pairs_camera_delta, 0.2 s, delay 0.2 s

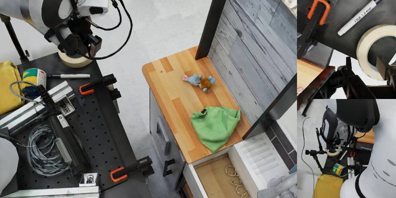R -183 -144 872, 0 46 89, -77 -57 29, 48. Camera 923, 0 -46 -89

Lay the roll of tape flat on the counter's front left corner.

position x=+0 y=+10 z=+21 rotation rx=+0.1 ry=+0.0 rz=+0.0 grip=+1
